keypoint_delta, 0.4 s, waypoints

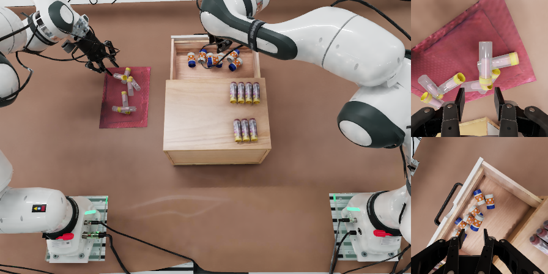R 14 796 602, -2 100 3, 54 4 -84, 45. L -403 950 612, 37 90 -23, 51 1 86, 41. Camera 1046, -3 95 32, 100 3 0

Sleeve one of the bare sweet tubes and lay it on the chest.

R498536503523503505473497477 L505501499503499508502500499
